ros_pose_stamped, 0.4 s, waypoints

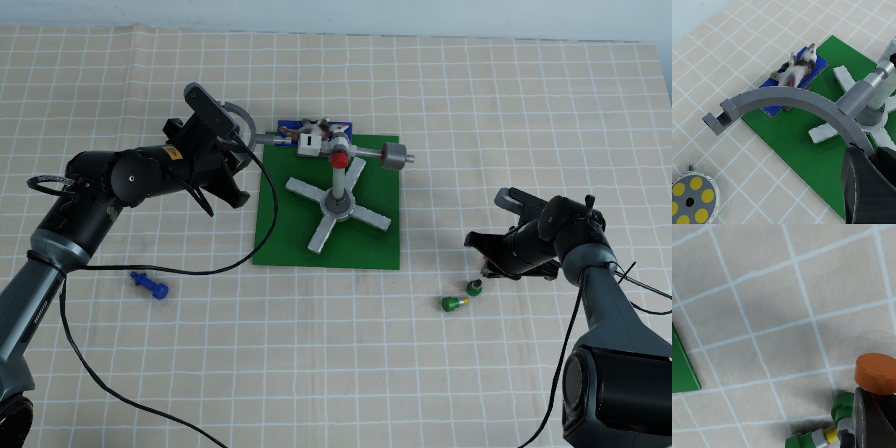R 345 -287 43, 7 22 -97, -27 -93 -23, 3. L 428 92 232, 53 -46 -71, -71 -70 -8, 10. Camera 32 -47 927, 40 1 -92, 3 -100 0
right_pose: {position: {x: 0.3454, y: -0.2865, z: 0.0426}, orientation: {x: -0.983, y: 0.142, z: -0.017, w: 0.116}}
right_gripper: {position: 0.0033}
left_pose: {position: {x: 0.4284, y: 0.0919, z: 0.2321}, orientation: {x: 0.846, y: -0.372, z: 0.364, w: 0.115}}
left_gripper: {position: 0.0101}

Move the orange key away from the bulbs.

right_pose: {position: {x: 0.3454, y: -0.2881, z: 0.0442}, orientation: {x: -0.983, y: 0.143, z: -0.018, w: 0.115}}
right_gripper: {position: 0.0000}
left_pose: {position: {x: 0.4274, y: 0.0911, z: 0.2320}, orientation: {x: 0.848, y: -0.373, z: 0.359, w: 0.112}}
left_gripper: {position: 0.0000}
